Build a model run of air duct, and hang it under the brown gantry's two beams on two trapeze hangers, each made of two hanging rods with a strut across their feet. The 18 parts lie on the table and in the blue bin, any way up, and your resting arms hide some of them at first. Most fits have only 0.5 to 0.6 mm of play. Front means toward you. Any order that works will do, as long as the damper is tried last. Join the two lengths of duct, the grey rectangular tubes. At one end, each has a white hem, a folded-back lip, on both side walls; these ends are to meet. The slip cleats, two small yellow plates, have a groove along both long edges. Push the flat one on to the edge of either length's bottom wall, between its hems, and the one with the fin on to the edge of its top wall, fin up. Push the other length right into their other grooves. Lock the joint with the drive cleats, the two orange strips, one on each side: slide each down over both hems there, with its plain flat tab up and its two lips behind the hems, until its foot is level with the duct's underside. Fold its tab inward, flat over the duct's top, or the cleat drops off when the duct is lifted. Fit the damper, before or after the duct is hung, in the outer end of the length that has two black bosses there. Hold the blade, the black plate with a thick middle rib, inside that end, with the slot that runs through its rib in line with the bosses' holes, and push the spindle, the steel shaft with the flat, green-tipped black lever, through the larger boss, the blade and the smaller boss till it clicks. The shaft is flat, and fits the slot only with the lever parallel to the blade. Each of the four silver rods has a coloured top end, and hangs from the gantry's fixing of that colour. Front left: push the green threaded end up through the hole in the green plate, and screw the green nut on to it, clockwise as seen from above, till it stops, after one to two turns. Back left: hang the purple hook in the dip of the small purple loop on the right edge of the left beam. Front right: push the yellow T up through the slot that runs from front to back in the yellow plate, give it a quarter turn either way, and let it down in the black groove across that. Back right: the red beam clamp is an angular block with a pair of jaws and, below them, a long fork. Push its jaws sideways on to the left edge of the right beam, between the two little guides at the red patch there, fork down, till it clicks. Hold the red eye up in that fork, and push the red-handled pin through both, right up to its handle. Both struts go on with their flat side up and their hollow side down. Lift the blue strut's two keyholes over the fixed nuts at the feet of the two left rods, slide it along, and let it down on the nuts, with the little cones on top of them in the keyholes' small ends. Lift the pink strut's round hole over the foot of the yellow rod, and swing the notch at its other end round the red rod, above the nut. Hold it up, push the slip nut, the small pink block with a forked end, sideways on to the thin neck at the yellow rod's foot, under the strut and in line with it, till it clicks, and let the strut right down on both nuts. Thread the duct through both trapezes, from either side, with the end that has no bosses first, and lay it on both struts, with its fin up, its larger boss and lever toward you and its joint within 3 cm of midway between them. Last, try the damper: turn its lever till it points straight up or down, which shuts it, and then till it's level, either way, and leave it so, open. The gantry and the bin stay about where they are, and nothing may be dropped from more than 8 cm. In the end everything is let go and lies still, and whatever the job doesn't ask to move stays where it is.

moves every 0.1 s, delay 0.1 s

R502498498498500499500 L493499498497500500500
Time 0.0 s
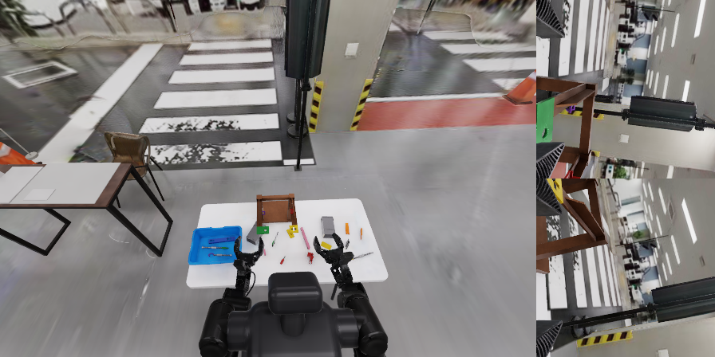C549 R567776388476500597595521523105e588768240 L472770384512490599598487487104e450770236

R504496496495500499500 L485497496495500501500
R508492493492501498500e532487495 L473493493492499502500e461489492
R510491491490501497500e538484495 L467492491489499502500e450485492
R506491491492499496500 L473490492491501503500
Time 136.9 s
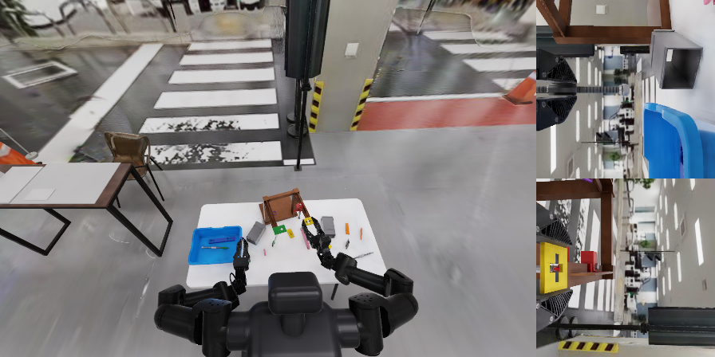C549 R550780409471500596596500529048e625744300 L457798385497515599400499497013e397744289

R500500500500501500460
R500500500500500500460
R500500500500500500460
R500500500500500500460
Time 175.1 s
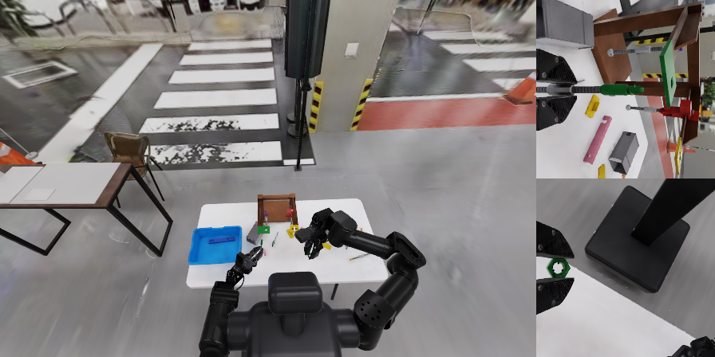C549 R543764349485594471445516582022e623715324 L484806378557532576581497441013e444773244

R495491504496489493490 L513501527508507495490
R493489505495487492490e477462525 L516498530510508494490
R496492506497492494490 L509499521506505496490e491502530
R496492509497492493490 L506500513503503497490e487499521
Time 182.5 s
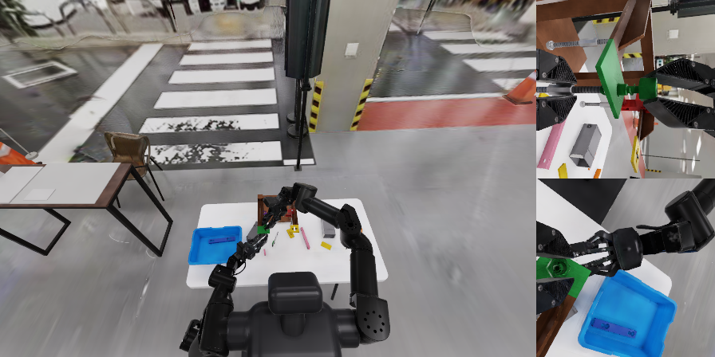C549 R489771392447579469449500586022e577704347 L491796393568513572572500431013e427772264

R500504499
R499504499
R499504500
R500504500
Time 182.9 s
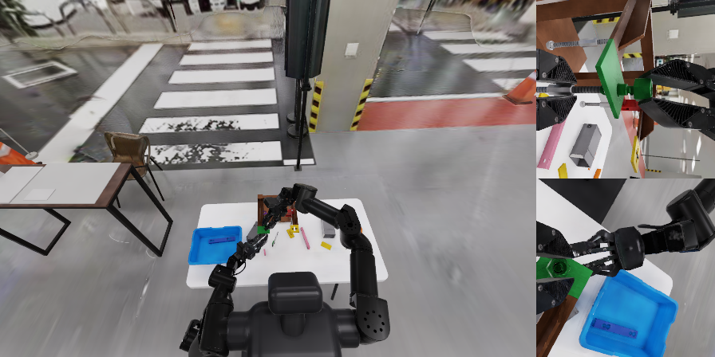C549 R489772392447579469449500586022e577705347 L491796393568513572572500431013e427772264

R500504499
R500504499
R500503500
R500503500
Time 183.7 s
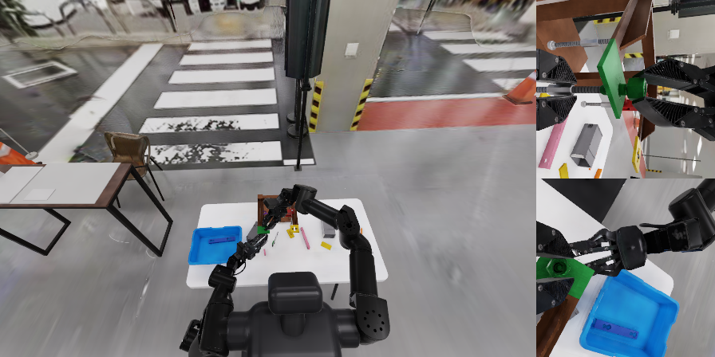C549 R489774392447579469449500586022e577706347 L491796393568514572572500431013e427772264

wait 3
R500500500500504500490
R500500500501508500490
R500500500501513500490
R499500499502517499490
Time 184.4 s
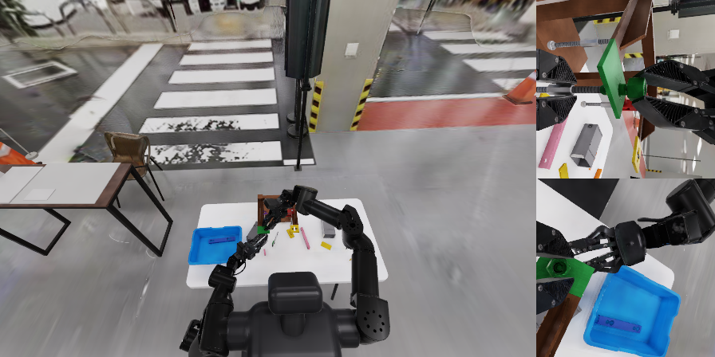C549 R489774392445579474457500590022e580705346 L491796393568514572572500431013e427772264

R499500499502518499490
R499499499501518500490
R500499499500518500490
R500499499500518500490
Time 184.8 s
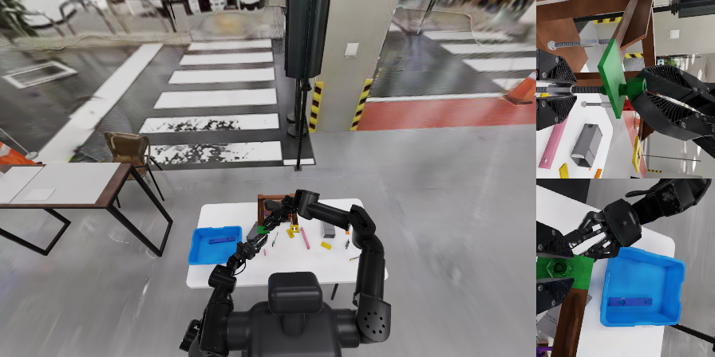C549 R489774392440580490483499599022e589702345 L491796393568514572572500431013e427772264

R500500499500518500490e513510496
R500500499501518501490e511514496
R499500499500519501490
R500500499500519500490
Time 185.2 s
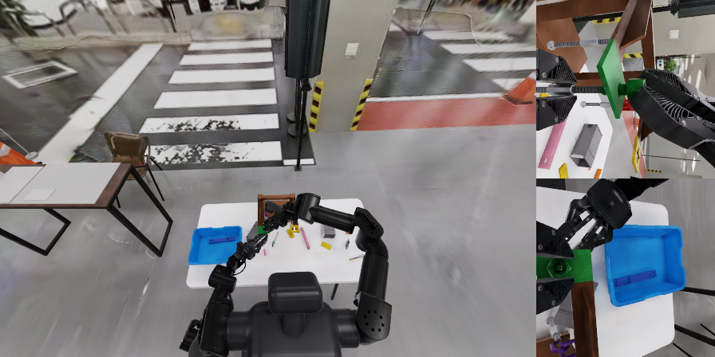C549 R489774393440580510514498599022e593706343 L491796393568514572572500431013e427772264

R500500500500518500490
R500500499500518501490
R500500499500518501490
R500501500500518501490
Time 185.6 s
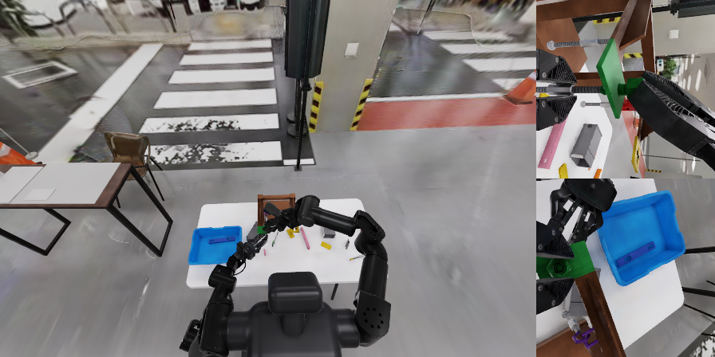C549 R489774393444579524537498593022e594710343 L491796393568513572572500431013e427772264

R499501500500519501490
R499501500500519500490
R499501499499518501490
R499501499499518501490e493524497
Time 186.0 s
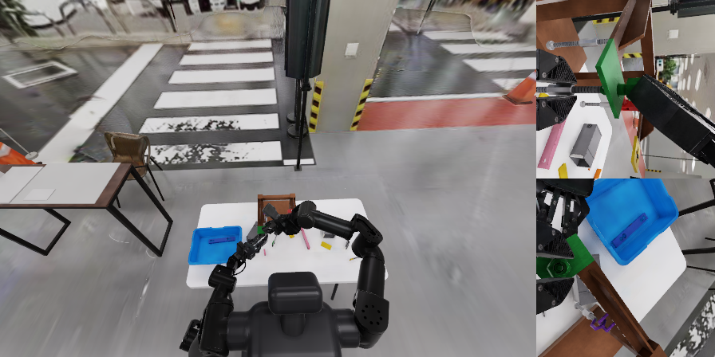C549 R489774393454579540564498577022e592718342 L491796393568513572572500431013e427772264

R499501499500519501490e492524496
R499501499500519501490
R499502499500519501490
R499502500499519501490
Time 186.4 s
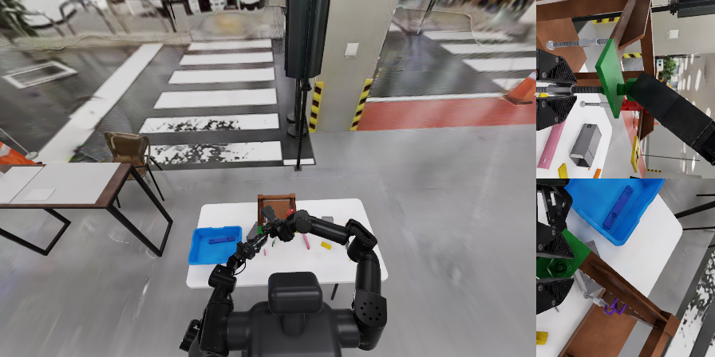C549 R490774393465579551581498559022e589724341 L491796393568513572572500431013e427772264

R499501499499519501490
R499501499500519501490
R499501499500519501490
R499501499499518501490
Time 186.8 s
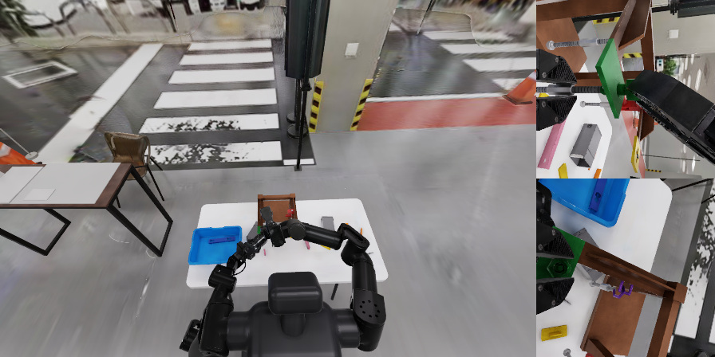C549 R490774394480579558594498534022e584730340 L491796393568513572572500431013e427772264

R499501499499518501490e485500503
R500502500500519501490e487479511
R500501499500515500490
R500501499501510499490
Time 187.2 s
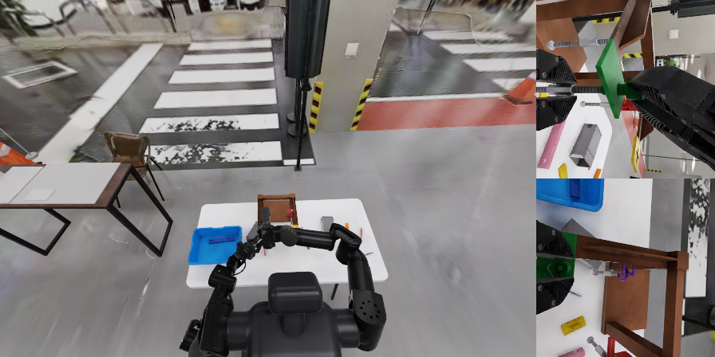C549 R490774394495579561600500508022e578728342 L491796393568513572572500431013e427772264

R500501500500505499490
hold
hold
hold
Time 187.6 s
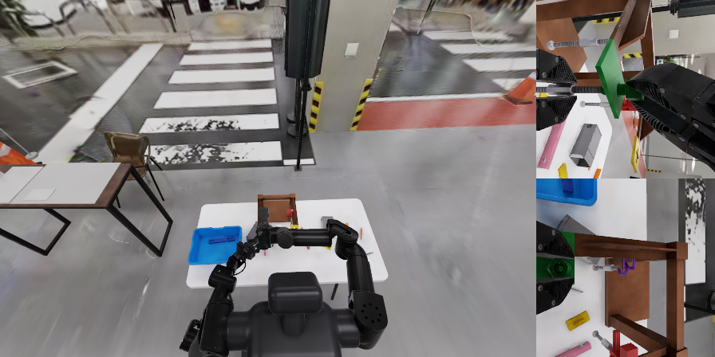C549 R490774394500579561600499501022e576722344 L491796393568513572572500431013e427772264

hold
R500501500500500501514
R500501500500500501513
R500501500500500500511
hold
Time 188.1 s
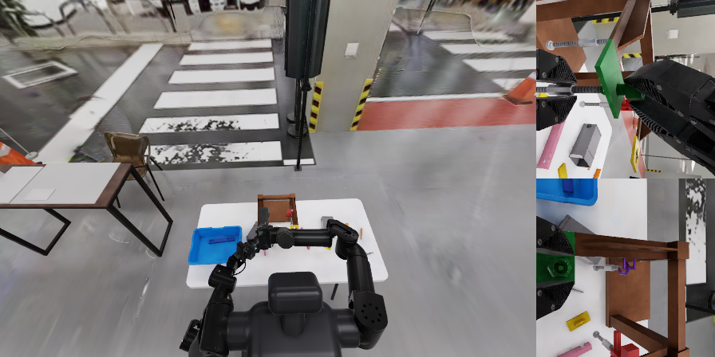C549 R490775393500579561600499501032e576722344 L491796393568513572572500431013e427772264

hold
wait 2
R500499500500497500500
R500499500500494500500
R500498500500489500500
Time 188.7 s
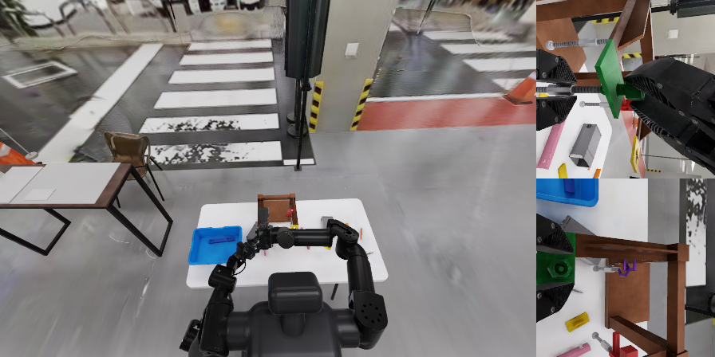C549 R490775394497579561600499505033e578720344 L491796393568513572572500431013e427772264

R499498500500486500500e517475503
R501498500500484500500e519471503
R502497501501482499500
R502500500500481499500
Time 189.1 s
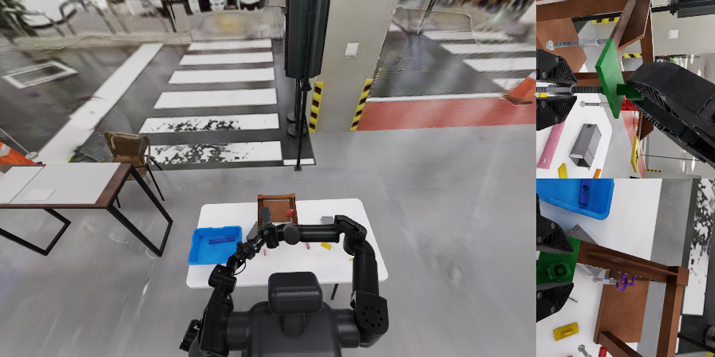C549 R489774393485579559597500525033e583714345 L491796393568513572572500431013e427772264

R501500500500481499500
R502499501500482499500
R502499502500483500500
R502499502501483500500
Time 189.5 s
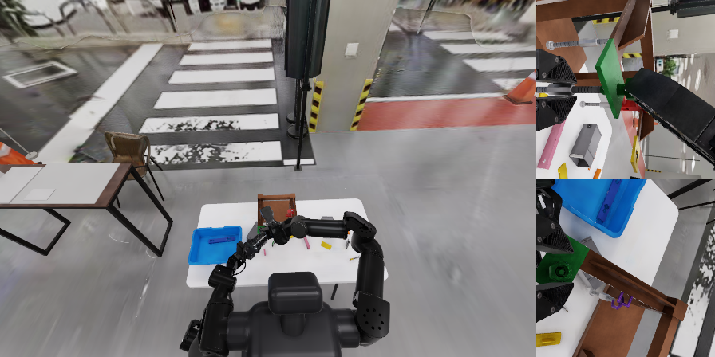C549 R489774393467579551584500554033e590708344 L491796393568513572572500431013e427772264

R503500501501482499500
R502500501500482499500
R502499502500483499500
R502499502500483500500
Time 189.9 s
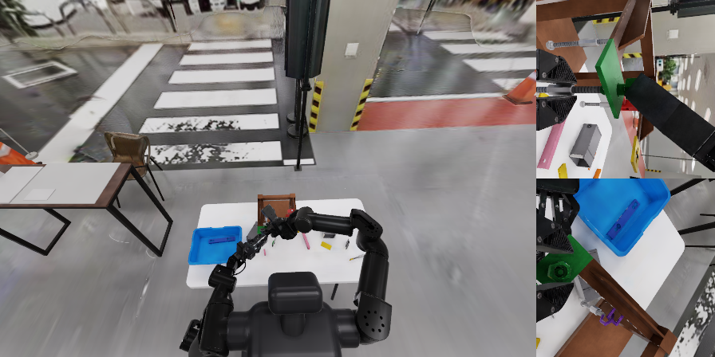C549 R489774392456579543569499572033e593704343 L491796393568513572572500431013e427772264

R502500502500482500500e504497499
R503501502500482499500e502498499
R501500501500483500500
R501499500500483500500
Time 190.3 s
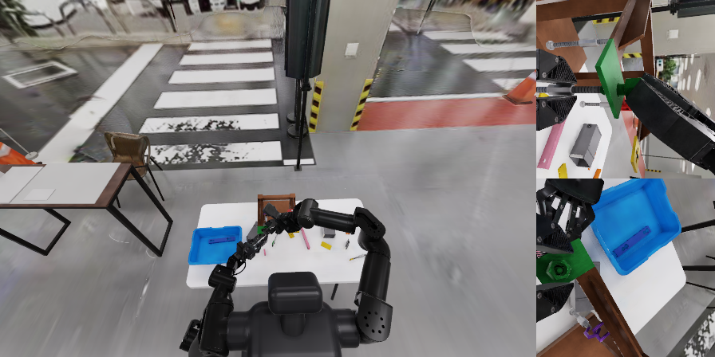C549 R489774393446579529547499588033e594702343 L491796393568513572572500431013e427772264

R502500500500483499500
R502500501500483499500
R501500501500482500500
R501501501500482500500
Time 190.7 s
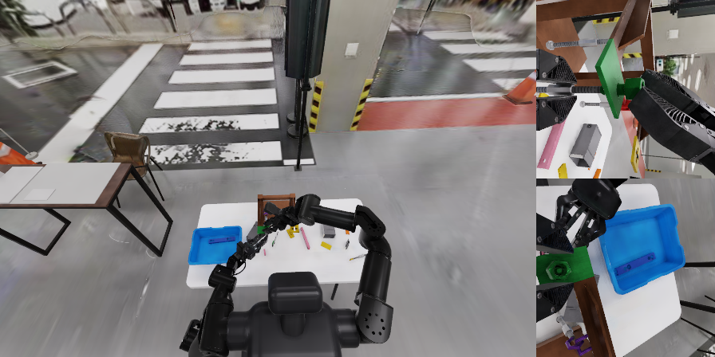C549 R489774392440579512519499598033e593699343 L491796393568513572572500431013e427772264

R501502501500483499500
R501501501500482499500
R501501501500482500500
R501501502500483500500e489507503
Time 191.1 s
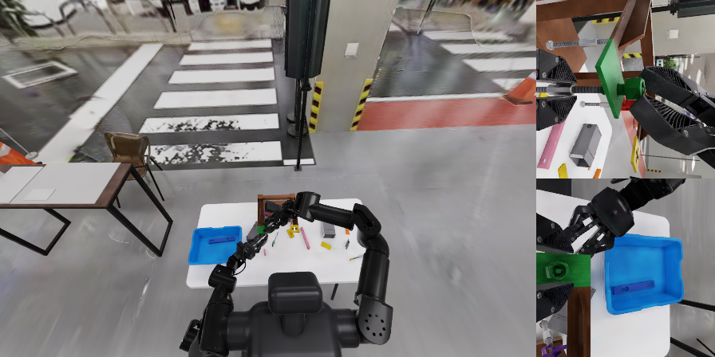C549 R489774392439579497495499600033e591698344 L491796393568513572572500431013e427772264

R501502501500483499500
R499501500500482500500
R500502501500482500500
R501503502500484500500
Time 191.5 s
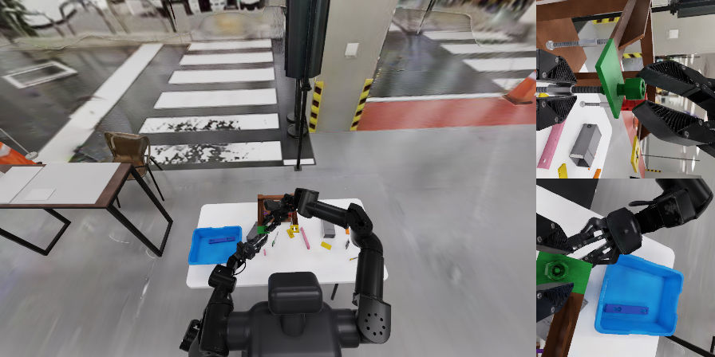C549 R489773391442580481468499595033e585700345 L491796393568513572572500431013e427772264

R501503502500485500500
R501502501500489500500
R501502502500493500500
R501502501499497500500
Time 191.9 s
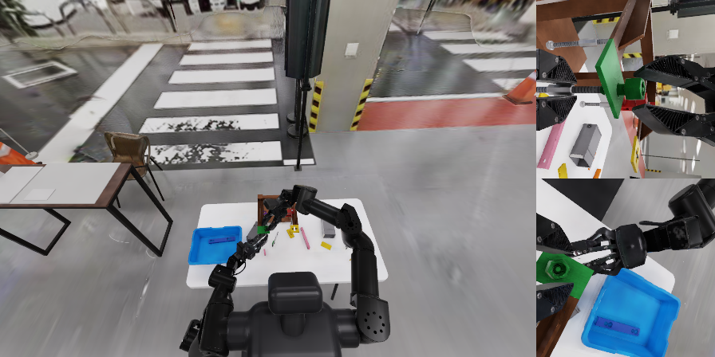C549 R489774391447580470449499586033e578703347 L491796393568513572572500431013e427772264

hold
R499501499500500500466
R499500499500500500466
R499500499500500500476
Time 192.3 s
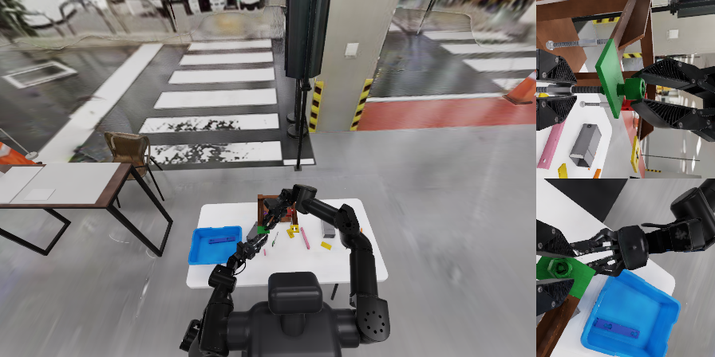C549 R489774392447580470449499586023e576704347 L491796393568513572572500431013e427772264

R500500499500500500478
R500500499500500500478
R500500499500499500478
hold
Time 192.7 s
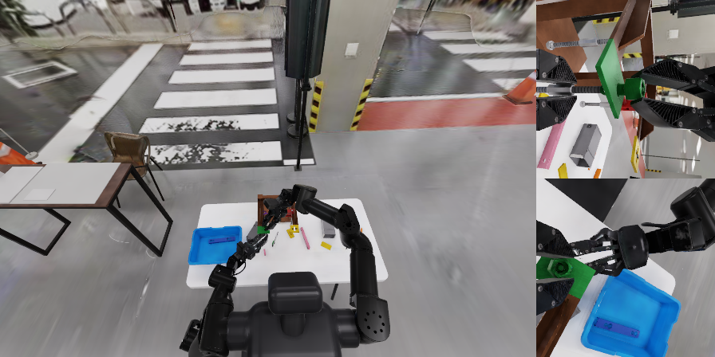C549 R489774392447580470449499586023e576704347 L491796393568513572572500431013e427772264

hold
hold
hold
R499500499500504500490
R499500500500508500490
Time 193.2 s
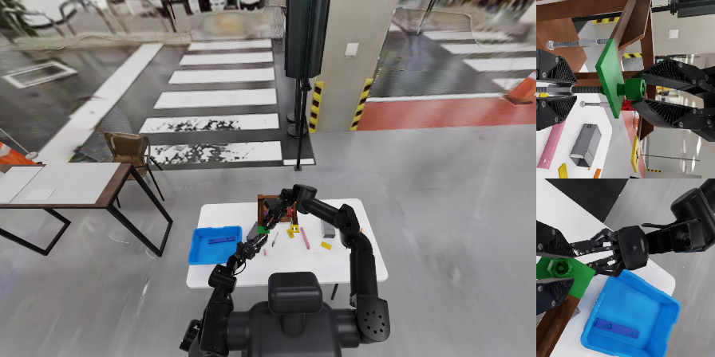C549 R489774392447580470450499587023e577704347 L491796393568513572572500431013e427772264

R500500500500513500490
R500500500500517500490
R499499500500519500490
R499499500500519500490
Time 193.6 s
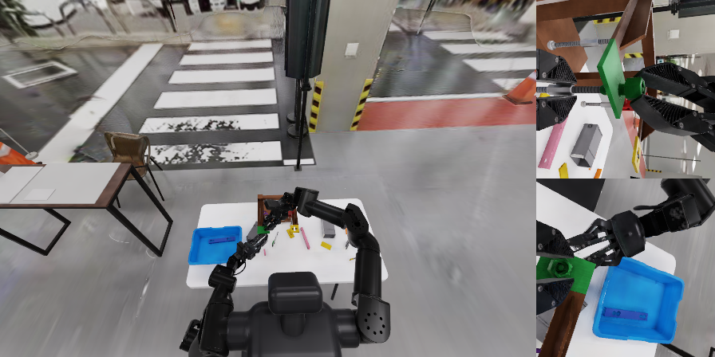C549 R489775392442579483473500596023e585701345 L491796393568514572572500431013e427772264

R500499500501518500490
R500499500501518500490e516505496
R500499500501518500490e514508496
R499499500500519501490
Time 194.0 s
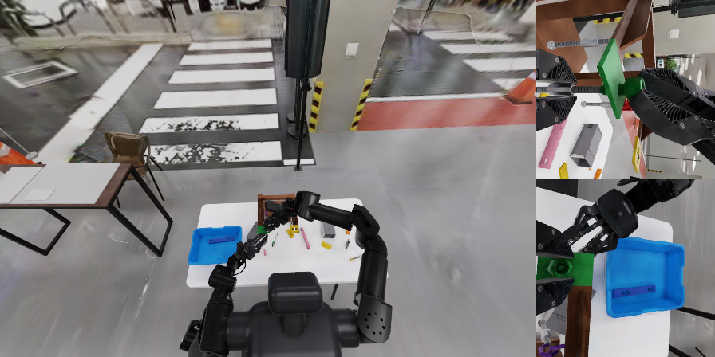C549 R489775392440580498496499600023e591701344 L491796393568514572572500431013e427772264

R500499500500519500490
R500499500500518500490
R499499500501518500490
R499499501500519501490
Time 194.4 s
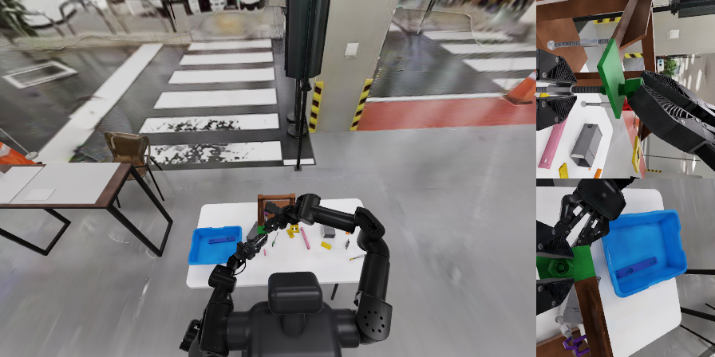C549 R489775393442580515524499597023e594704343 L491796393568514572572500431013e427772264

R500499501500519501490
R500499501500518501490
R500499501500518500490
R500500501500519500490e496521499
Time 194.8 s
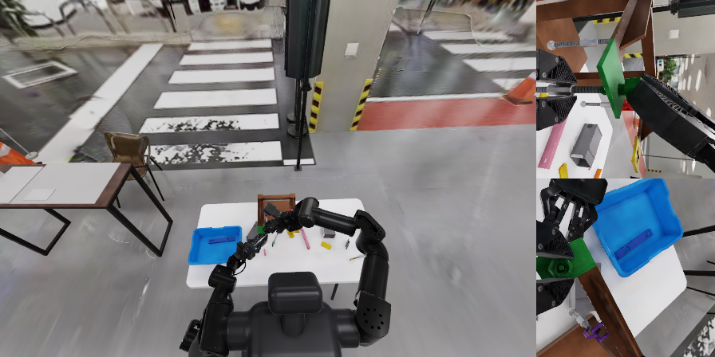C549 R489775393448580530550500587023e594709343 L491796393568513572572500431013e427772264

R499500501501519500490e496522498
R499500501500519501490
R500500501500519501490
R500500501500519501490
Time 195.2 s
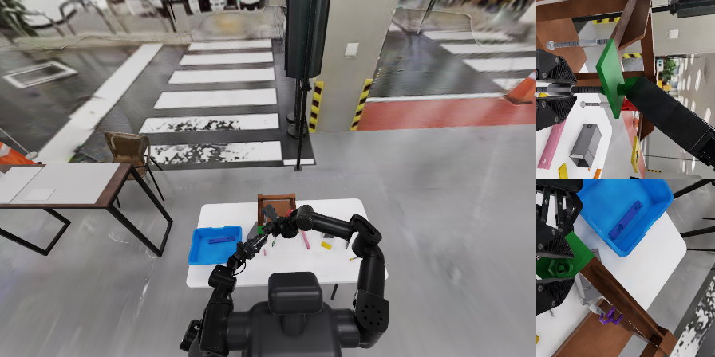C549 R490775393458580544572499570023e592716342 L491796393568513572572500431013e427772264

R500500501500518500490
R500500501500518500490
R500500501501519500490
R500500501501519501490
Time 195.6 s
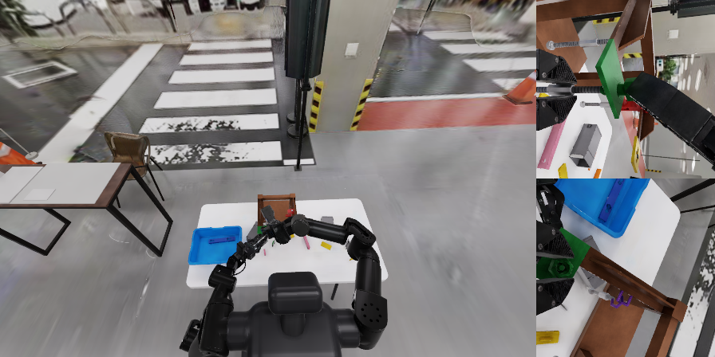C549 R490775393474579555590499544023e588723342 L491796393568513572572500431013e427772264

R500500501500519501490
R500500501500520501490
R500500501500519500490
R500501501500519500490e481499504
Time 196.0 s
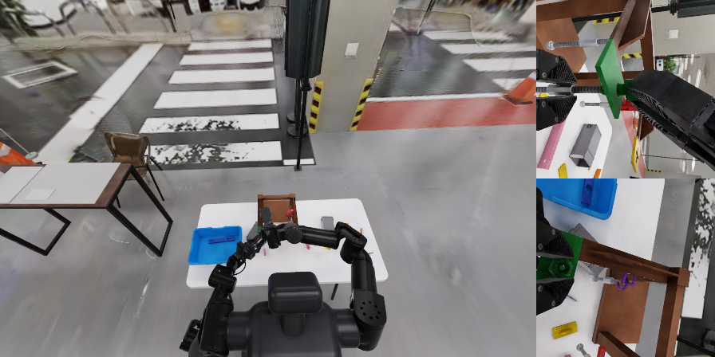C549 R490775393488579560598499521023e582727342 L491796393568513572572500431013e427772264

R500501501500515500490e486486507
R500500501500510500490
R500500502500505500490
Re498491503
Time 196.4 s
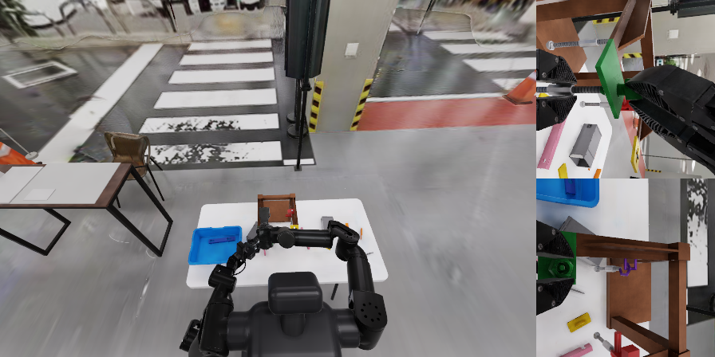C549 R490775393499580561600500501023e577724343 L491796393568513572572500431013e427772264

Re500493502
hold
hold
R500500501501500500514
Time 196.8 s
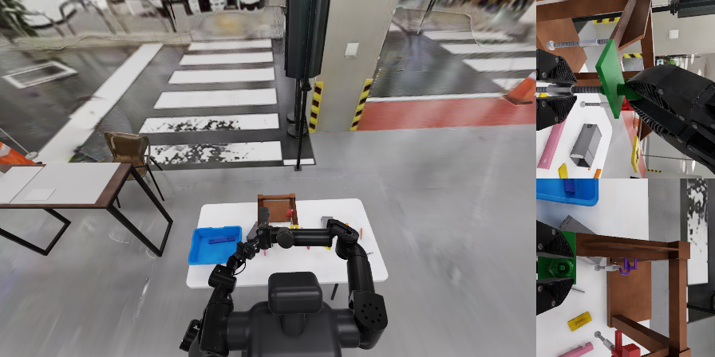C549 R490775393500580561600500501023e576722344 L491796393568513572572500431013e427772264

R500500501501500500512
R500500501500500500510
hold
hold
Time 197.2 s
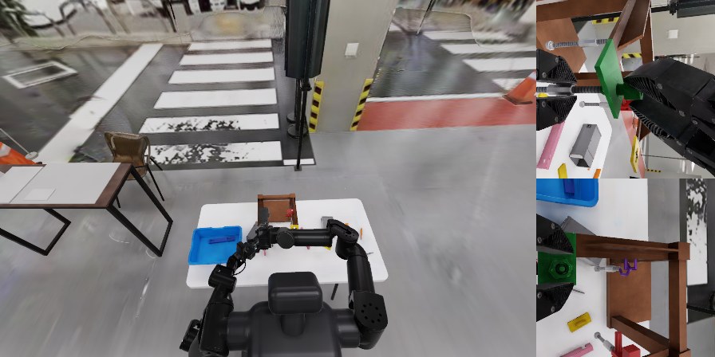C549 R490775393499579561600500501033e576722344 L491796393568513572572501431013e427772264

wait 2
R501499501500497500500
R500499501500494500500
R501499501500490500500
R500500500500486500500e517476503
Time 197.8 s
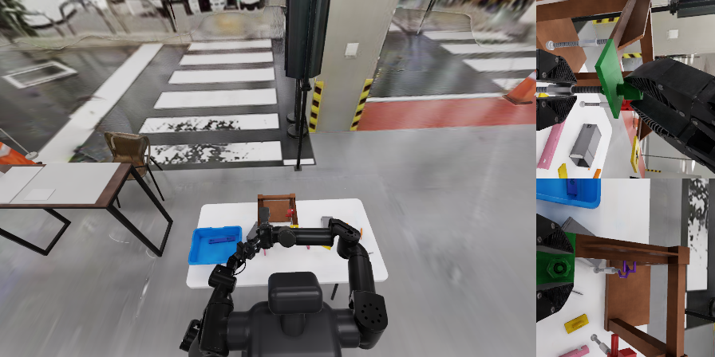C549 R490775394494580560599500510033e579719344 L491796393568513572572501431013e427772264

R502500500501483499500e519472503
R503498501502482498500
R502500500500482499500
R501499500500482500500
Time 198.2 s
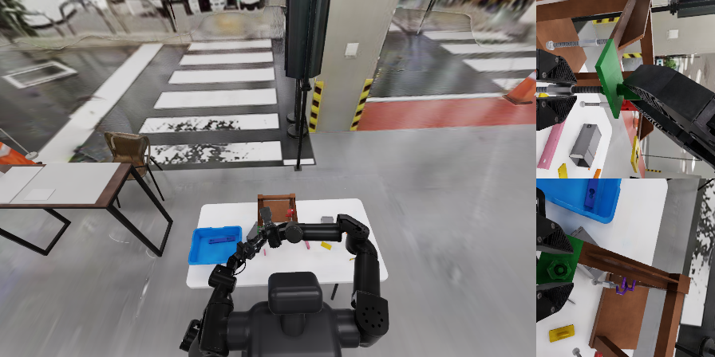C549 R489775393480579558595500532033e585713345 L491796393568513572572500431013e427772264

R503499502501482500500
R503500502501483499500
R503500502500483499500
R502500502500482499500
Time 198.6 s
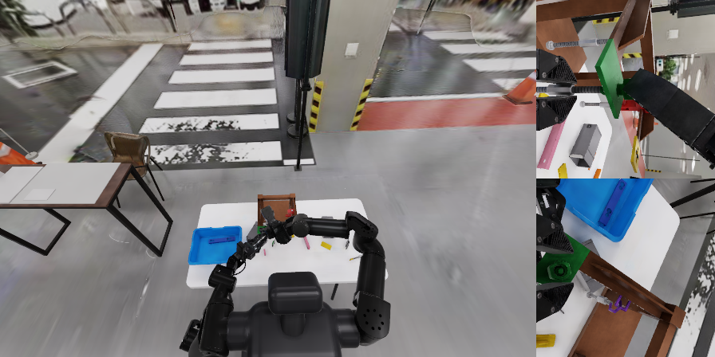C549 R489775393464579549580500559033e591707344 L491796393568513572572500431013e427772264

R503499502500483499500
R503500502500483499500
R503500502501483500500e506496498
R503500502500483500500e505497498
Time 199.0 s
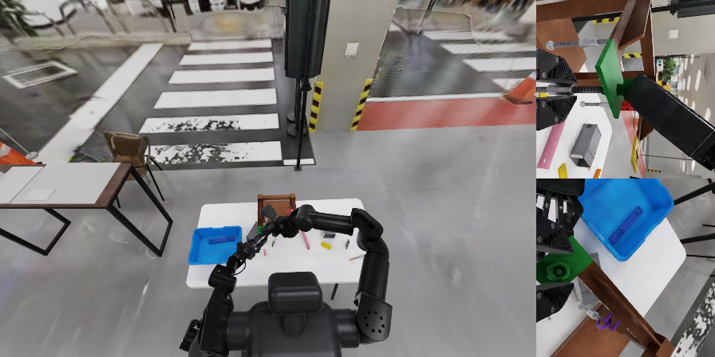C549 R489775393452579538562499579033e593702343 L491796393568513572572500431013e427772264

R502500500499482500500
R502499502500483499500
R503500502501483499500
R502501501501482500500
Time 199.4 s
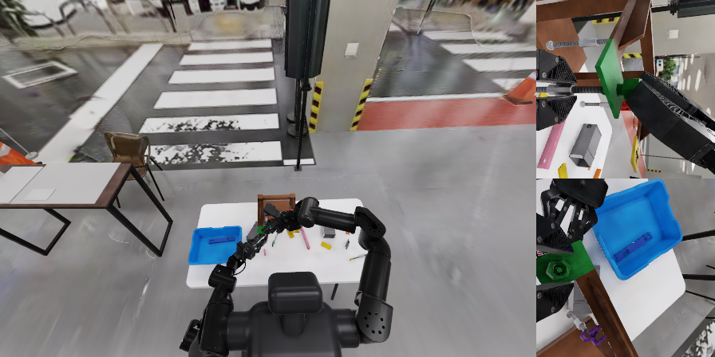C549 R489774393444579524538499592033e594700343 L491796393568513572572500431013e427772264

R501501501500482500500
R502501502500483499500
R501501501500483499500
R501501500500483500500
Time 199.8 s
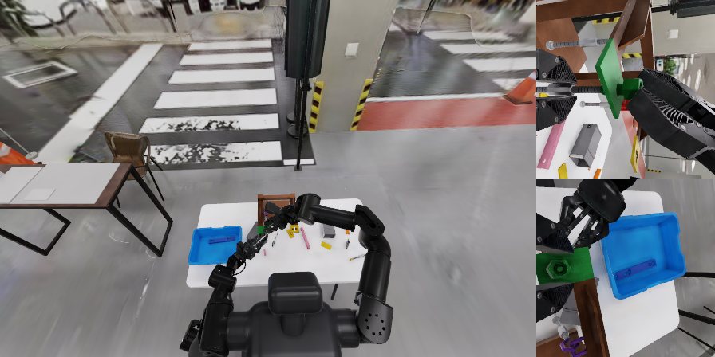C549 R489774392440579508512499599033e593698343 L491796393568513572572500431013e427772264

R501501501500482500500e493504502
R502501501500482500500
R500502501500483500500
R501503501500483500500
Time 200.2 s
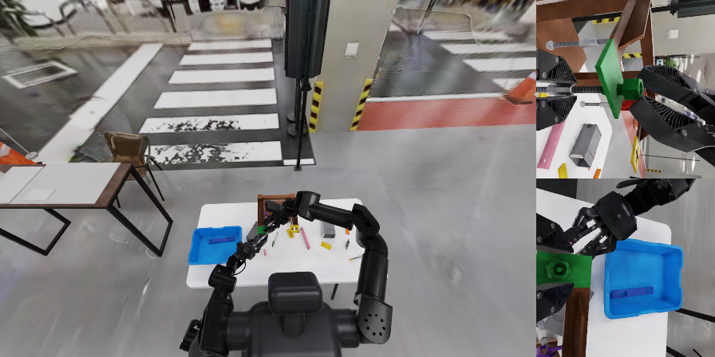C549 R489774392440579492485499599033e589699345 L491796393568513572572500431013e427772264

R501503501500482500500
R502503501500482500500
R501502502500484499500
R501502502500485499500
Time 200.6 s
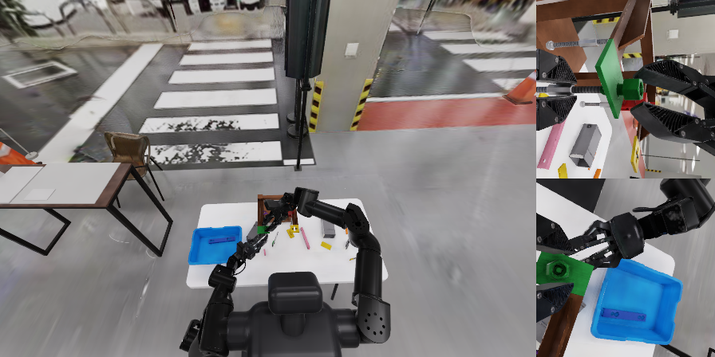C549 R489774391444580476460499591033e582702346 L491796393568513572572500431013e427772264

R500502502500489500500
R501503502500493500500e490513501
R501503501e496509500
R497500499
